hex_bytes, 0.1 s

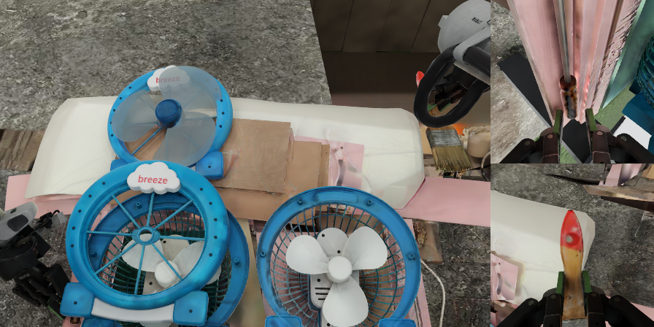R 375 844 632, -25 96 14, 95 22 21, 24. L -328 976 263, 59 65 -48, 74 -67 0, 31. Camera 971, 0 86 51, 100 0 0

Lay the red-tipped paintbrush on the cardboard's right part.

800800800800800800FFB7E283B70B8148167FDAAE
